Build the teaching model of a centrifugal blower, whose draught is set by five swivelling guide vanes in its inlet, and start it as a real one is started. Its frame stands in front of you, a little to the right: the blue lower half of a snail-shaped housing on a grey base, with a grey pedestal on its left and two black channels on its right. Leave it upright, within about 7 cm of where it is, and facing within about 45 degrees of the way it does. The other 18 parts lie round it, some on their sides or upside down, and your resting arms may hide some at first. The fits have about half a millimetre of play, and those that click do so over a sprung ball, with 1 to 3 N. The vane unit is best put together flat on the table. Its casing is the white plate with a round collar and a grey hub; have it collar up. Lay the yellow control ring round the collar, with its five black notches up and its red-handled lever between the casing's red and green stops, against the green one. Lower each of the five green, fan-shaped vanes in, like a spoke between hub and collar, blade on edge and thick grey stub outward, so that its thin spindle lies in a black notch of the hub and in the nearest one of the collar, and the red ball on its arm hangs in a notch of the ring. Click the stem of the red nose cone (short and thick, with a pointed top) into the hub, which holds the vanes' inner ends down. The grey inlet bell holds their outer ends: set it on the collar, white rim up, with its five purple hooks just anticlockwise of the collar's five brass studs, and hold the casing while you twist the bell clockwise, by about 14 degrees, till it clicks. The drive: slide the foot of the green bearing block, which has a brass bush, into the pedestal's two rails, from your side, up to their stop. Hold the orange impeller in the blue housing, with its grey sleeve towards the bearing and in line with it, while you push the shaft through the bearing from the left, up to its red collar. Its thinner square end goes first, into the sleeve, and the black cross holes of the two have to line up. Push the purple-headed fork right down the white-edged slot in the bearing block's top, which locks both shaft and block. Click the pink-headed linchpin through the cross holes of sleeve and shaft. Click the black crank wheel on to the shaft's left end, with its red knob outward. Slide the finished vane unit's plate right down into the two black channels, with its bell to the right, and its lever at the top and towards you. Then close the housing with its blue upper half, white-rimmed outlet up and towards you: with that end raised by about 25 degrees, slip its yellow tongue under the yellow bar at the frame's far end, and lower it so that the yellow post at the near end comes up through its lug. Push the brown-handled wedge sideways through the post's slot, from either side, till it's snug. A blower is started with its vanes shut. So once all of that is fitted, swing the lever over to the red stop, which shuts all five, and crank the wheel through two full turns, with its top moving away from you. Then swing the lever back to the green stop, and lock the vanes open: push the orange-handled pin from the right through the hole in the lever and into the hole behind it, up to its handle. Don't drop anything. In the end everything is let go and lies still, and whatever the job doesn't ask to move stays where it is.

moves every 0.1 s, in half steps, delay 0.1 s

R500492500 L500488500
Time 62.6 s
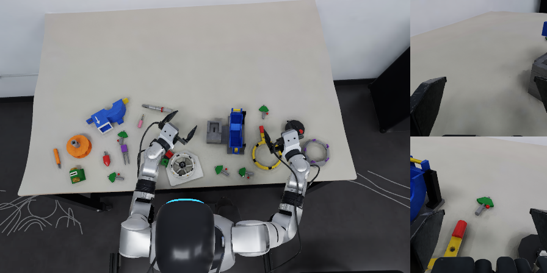C570 R561742348470527591594490534083e557726263 L482744355560512579578512439083e448736274

R500486500 L500476500
R500476500 L500460500
R503470500 L497452500
R502464499 L485446496497498502500
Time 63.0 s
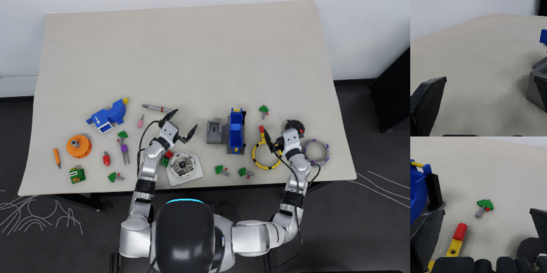C570 R560739348470527591593489534083e558726263 L483739355560512579578512439083e447736274

R502462499 L473444493492498503500
R505460496498500501500 L443452479481494508500
R506462495496502501500 L419460467472492513500
R513462488487502499500 L398466455463490517500
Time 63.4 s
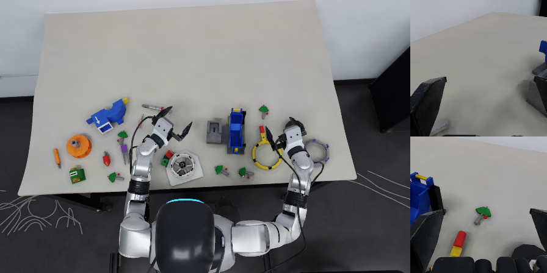C570 R561731347470529591593490534083e561722262 L472730351556525579579511440083e440732275

R517464483482502498500 L390470451460488517500
R526468474472502496500 L389472449457488516500
R531468468468504496500 L386474449457486516500
R536470464460504497500 L385476447456486514500
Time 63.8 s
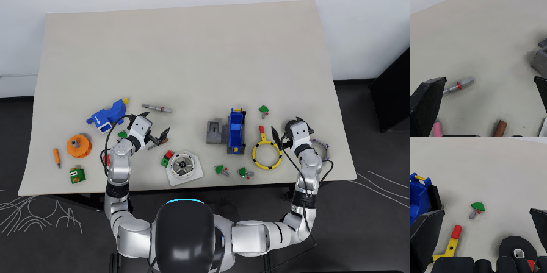C570 R566726344474543586594490534083e565716262 L456724344548547574581508442083e428724276

R536470461459504498500 L384478446458486513500
R541466461458506496500 L381474448458484513500
R542478455456506497500 L385474450458484513500
R543474457456506494500 L383472451459484515500
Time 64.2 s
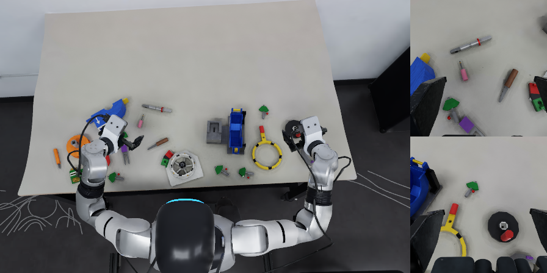C570 R572719337478563574594493534083e570702264 L436719335536569563584505447083e416708274

R544480456453508497500 L386478449458486513500
R542480460458508496500 L393476454464486511500
R545486460462510495500 L401478458468486511500
R539498462465508496500 L415486465473488510500
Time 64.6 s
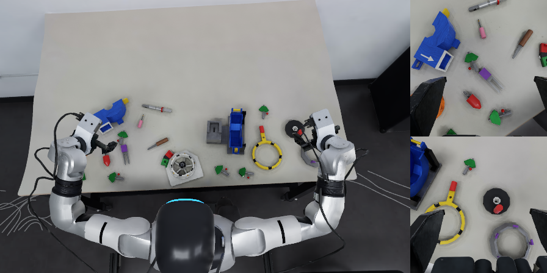C570 R578712331481580557594498535083e571688268 L418714326526585546587501450083e412690269

R539500465469510495500 L419490467474486512500e505454494
R533500471475508496500 L434492474480488510500e505466496
R530500476482508496500 L442496475485488506500
R523502484488506497500 L462506481490490503500
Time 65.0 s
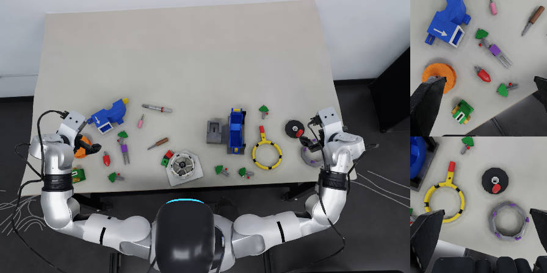C570 R582711327484587546594500533083e569684270 L409713322520591536588499452083e412685269

R515504489493504497500 L475498489497490502500
R510500497 L485492496501492502500
R506498498 L486490498503492500500
R506498498 L486490498503492500500
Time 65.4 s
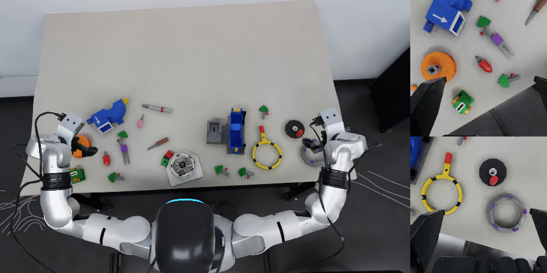C570 R583712327485588545594500533083e569684271 L408713321519592534588499453083e412684269

R506498498 L487490499504494499500
R504498499 L490492500504494499500
R504498499 L494494502
hold
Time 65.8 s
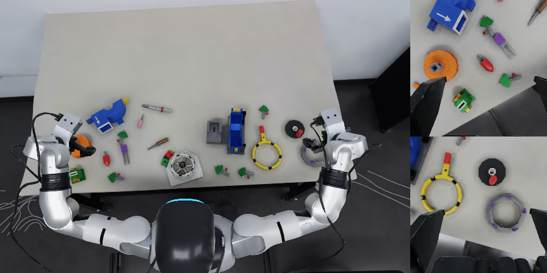C570 R583712327485588545595500532083e569684271 L407712321518591536589500455083e412684268

hold
hold
hold
R474500512504496502460 L530502508505508496460
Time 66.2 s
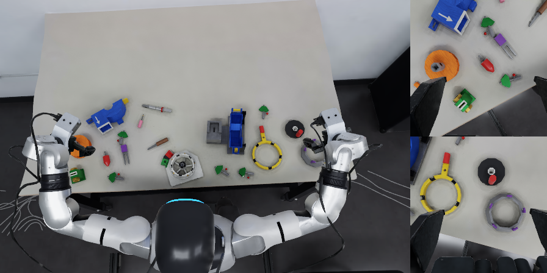C570 R583712327485588545595500532077e569684271 L407712322518591537590500456076e412684268

R445502523505492504460 L561502515510514493460
R425504530506488505460 L581504516513518491460
R419504531506486505474 L585500518515518489475
R421504530505486504487 L588500520516518488487
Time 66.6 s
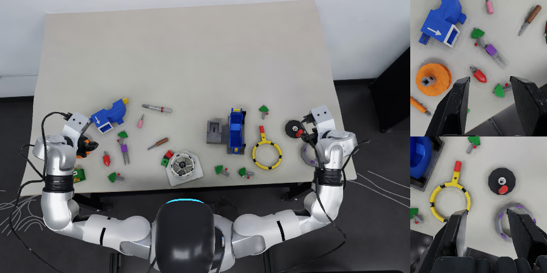C570 R573712331481586547593501537029e569686273 L417713324525588540586499449028e412685268

R423504531505486504500 L584496521516518488500
R423502531508486504500 L583498519516518488500e503510510
R425502530508488504500e489510525 L583496519516516488500e502512513
R427500528508488504500e487508527 L582500515512516489500
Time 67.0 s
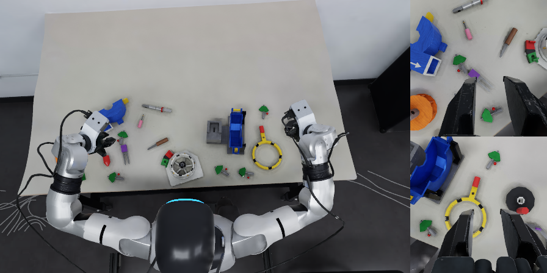C570 R559713337475584549590501544025e567688277 L433714328536581545579499439025e412689271

R448500518504492502500 L556500509509512491500
R455506513501492502500 L542500507506510495500
R461502514503492500500 L537500507506508495500
R459500515504492502500 L540500508506508495500
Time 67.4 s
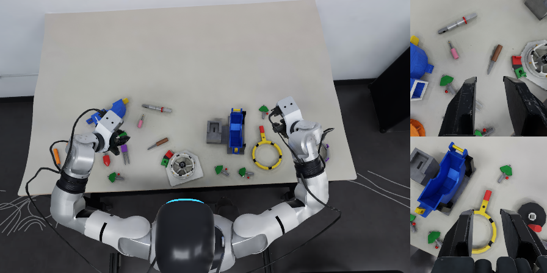C570 R552714339473583549588501548025e566689280 L440714329541579546576498435025e413691273

R467500512504494502500 L532498507508506497500
R471498511504494502500 L525500504506506498500
R475496510504494502500 L521500505503506498500e500496500
R477496509503494500500 L520500503503504498500e499492498
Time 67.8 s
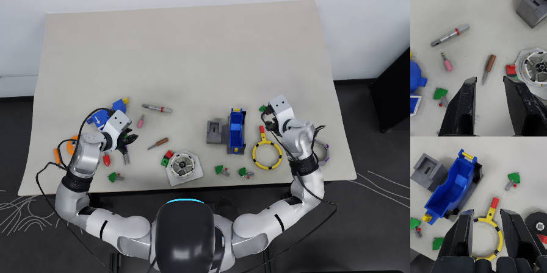C570 R548714341470582549587501550025e564691283 L446714331544576548573500432025e414693275

R477498509 L520502503502504496500
R479498508503496500500 L518504502502504496500
R480500507e498494504 L517502503
R486498505e500492500 L513502501
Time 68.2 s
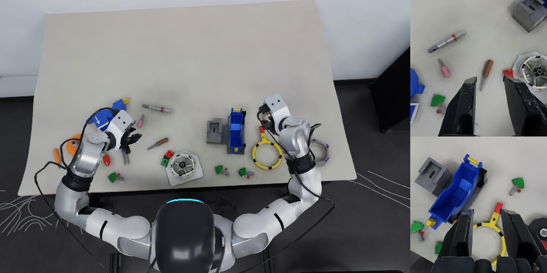C570 R546714342471582550586500550025e563691284 L448714331546575548573500431025e414692275

R487498502 L507500500
R491500501 L504498499
R494496502
R494496502
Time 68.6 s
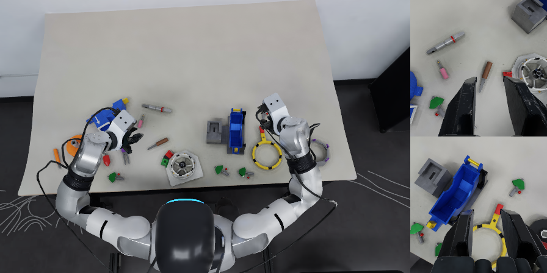C570 R545714342470582549586501551025e563690284 L448714331546575548573500431025e414693276

R494496502
R494498502
R496498501
R496498501
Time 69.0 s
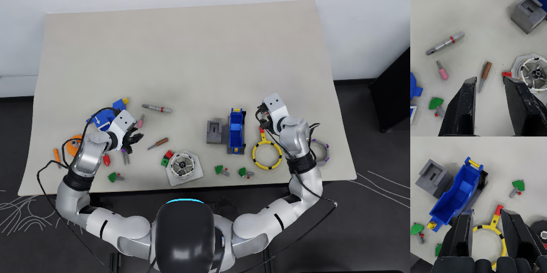C570 R545714342470581550586501551025e563690284 L449714331546574548572500431025e414693276

hold
hold
hold
hold
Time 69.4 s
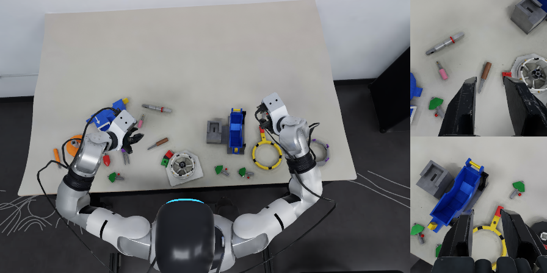C570 R544714342469581550586500552025e563691284 L449714331546574548572500431025e414693276

R507532500500508500511
R514560502501518502511
R520572503507526503507
R514540505508520501500
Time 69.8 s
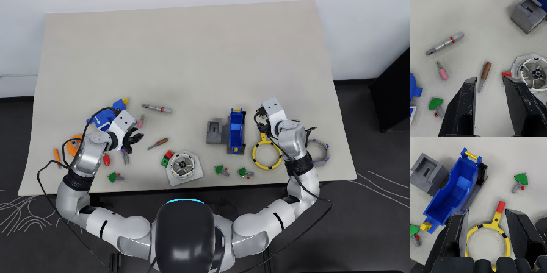C570 R545724342472582550589502545036e563698283 L449714331546574548572500431025e414693276

R519536506510522500500
R525548507509526499500
R526574501506530501500
R524542505506522498500e494536482
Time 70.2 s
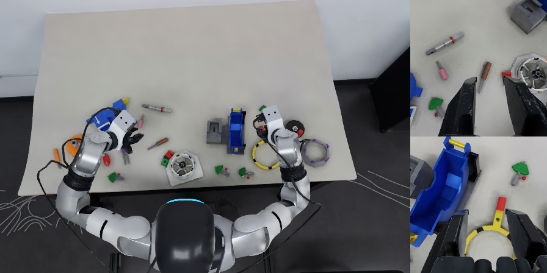C570 R548736342480580557595502531036e561710281 L449714331546574548572500431025e414693276

R526540508508520497500e496528481
R517544507507516500500
R511556505504518502500
R515540507506516498500
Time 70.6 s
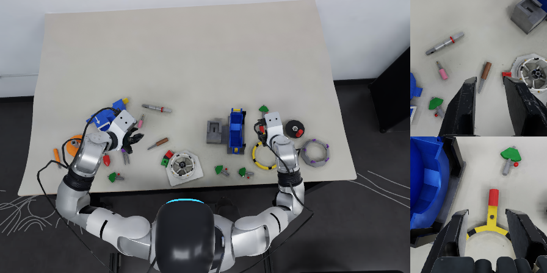C570 R550744342485579560597502522036e559716278 L449714331546574548572500431025e414693276

R514524505503510498500
R512520506503506498500
R507520507
R505524506500504497500
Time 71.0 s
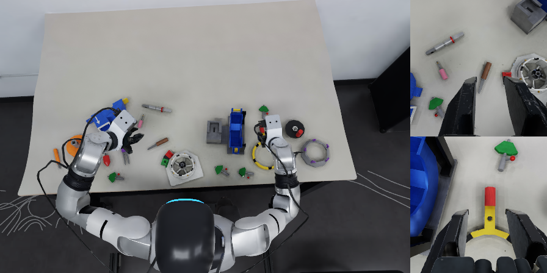C570 R551748344488577562599502517036e557719277 L449714331546574548572500431025e414693276

R504524505
R502522503
R505520504500502497500
R504520502
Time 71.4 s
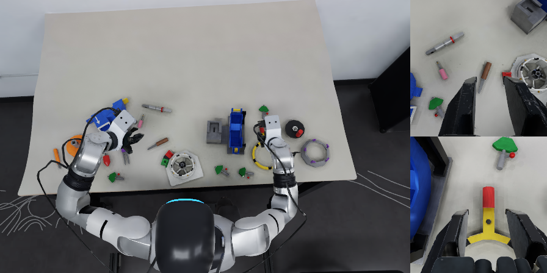C570 R551751345489577562599502515036e557720277 L449714331546574548572500431025e414693276

R504518502500502497500e504500495
R503512500
R496508498
R499504498
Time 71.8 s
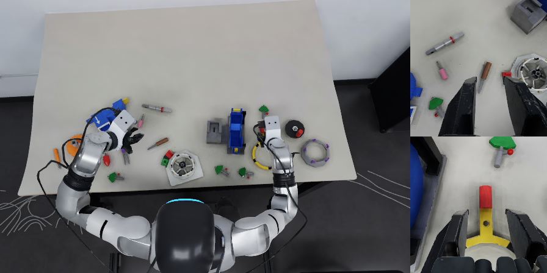C570 R552753345491577563599501514036e557720276 L449714331546574548572500431025e414693276

hold
hold
hold
hold
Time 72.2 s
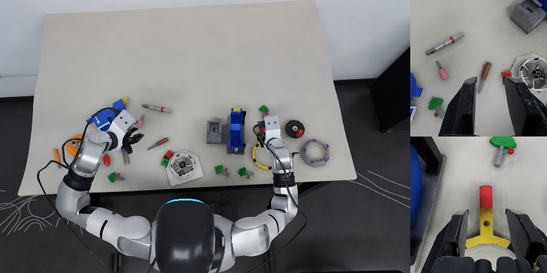C570 R552753345491577563599500514036e557720276 L449714331546574548572500431025e414693276

hold
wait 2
R497508507
R498518514
R499516513
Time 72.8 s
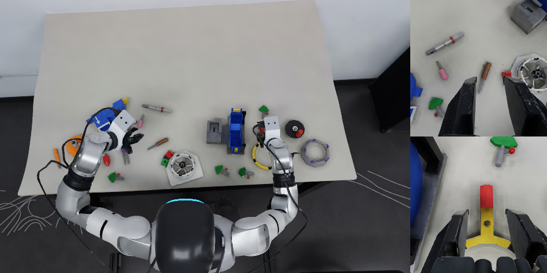C570 R552755346491578562599500514036e556720277 L449714331546574548572500431025e414693276

R501514514
R499512516
R499514516
R500510510
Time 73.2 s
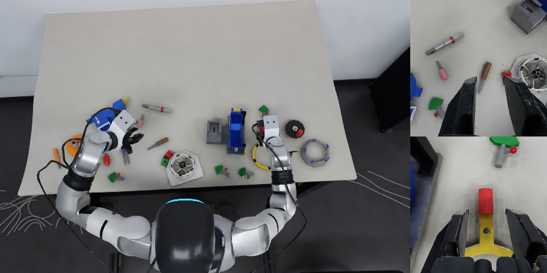C570 R552757348491578563599500514036e555720278 L449714331546574548572500431025e414693276

R498508511
R497508512
R498512514
R497512512
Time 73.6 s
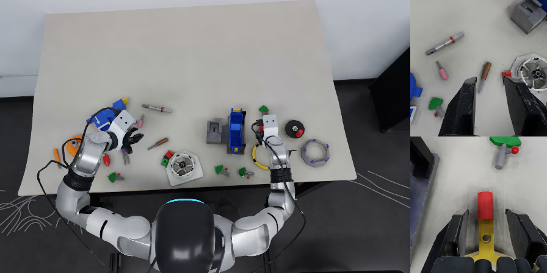C570 R552759350491578562599500514036e555720279 L449714331546574548572500431025e414693276

R499506508
R497502507
R498498504
R498498504
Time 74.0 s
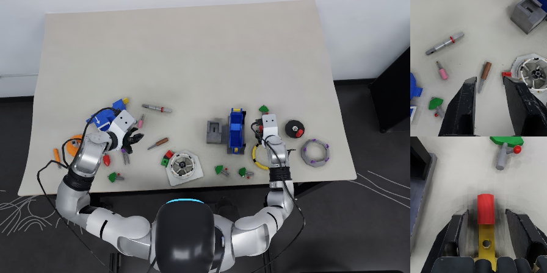C570 R552760350491578562599500514036e554720280 L449714331546574548572500431025e414693276

R498498504
R498498504
hold
hold
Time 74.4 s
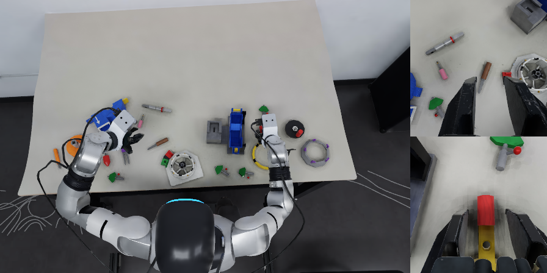C570 R552760350491578563599500514036e554720280 L449714331546574548572500431025e414693276

hold
hold
R500500500501500502470
R500500500501500502470
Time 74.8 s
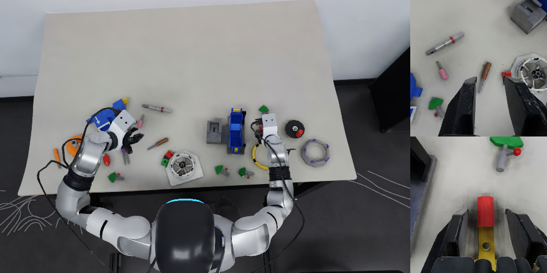C570 R552760351491577563599500514019e554720280 L449714331546574548572500431025e414693276

R500500500500500500483
R502502499500502500492
R502502499500502500492
R499502498500500500492
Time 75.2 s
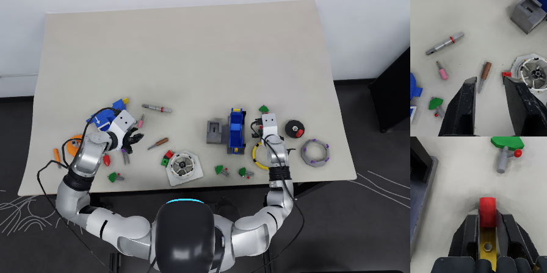C570 R552760351491577563599500514015e554720280 L449714331546574548572500431025e414693276

hold
R499490498 L499504496502504499500
R499476498 L500510493502506496500
R499460498 L501512487505510494500
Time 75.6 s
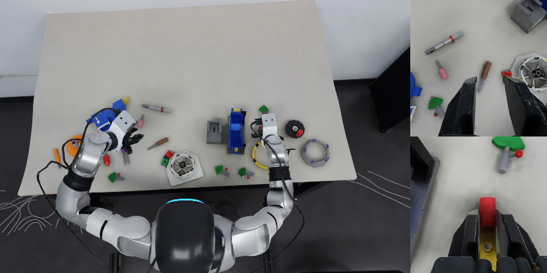C570 R551758350491578562599500515015e554719280 L448716330548574547571498430025e413694273

R502444503 L502510486509510491500
R492428503501494502490 L503510483510512490500
R481418501501488502490 L504508482511512487500
R453412497501476504490 L503504483512514489500
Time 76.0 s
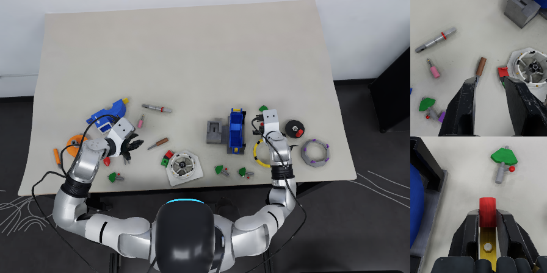C570 R550746351488577563598500519015e556715283 L448721327555570545567495426025e411696267

R427416491499466508490 L505502484513514488500
R405424485499458508490 L504504485513514491500
R392438480497456507490 L502506486513514491500
R382452474498454504490 L499504486513514491500
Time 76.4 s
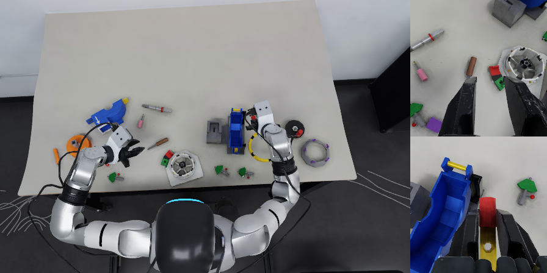C570 R536734350472576559592503539015e555710287 L448724323563565544562493422025e410699262

R378460472498454504490 L498508484513514491500
R377472466498456501490 L500510483513512491500
R378478465498458501490 L501510484513512491500
R380488461500460500490e466490527 L501512484511512492500
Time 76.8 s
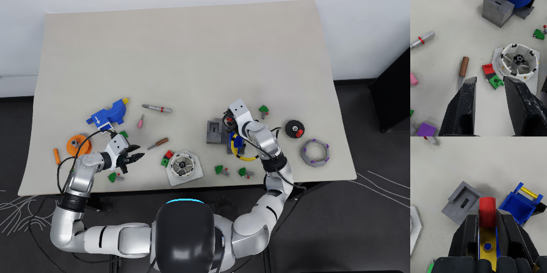C570 R514728345455575549578506562015e550708292 L448728320569558542556493417025e410702257

R382494460502460499490 L500514483510514490500
R376504454502460499490 L497518482509514491500
R377508456502460499490 L496518481509514491500
R381518455502462496490 L498518480509512491500
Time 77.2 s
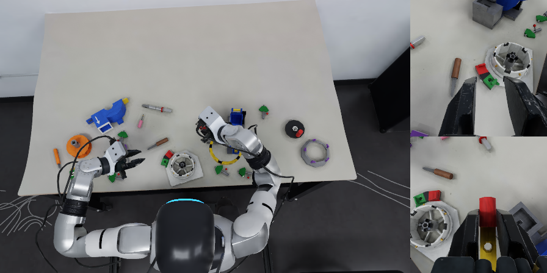C570 R489729336444575535557505582015e540708297 L448731316577550539548494413025e411707253

R388524458504464495490 L498520477509512491500
R387534460504468495490e451494514 L499520478509512491500
R393538464505470494490e452488512 L499520478509514491500
R393548461502470496490 L500522476506514491500
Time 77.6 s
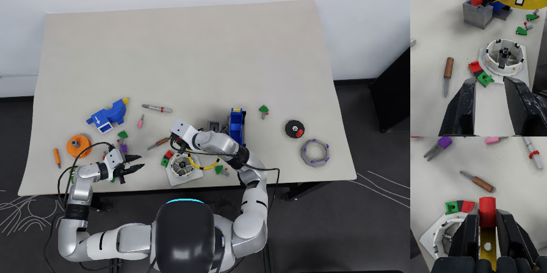C570 R470734329440576524539502592015e530709299 L448735313582544537542496410025e412711251

R395556460503472498490 L500526473503514490500
R425556478505482496490 L500524476504512492500
R446552487505488496490 L501524477504512492500
R472540498503494498490 L500520480503510493500
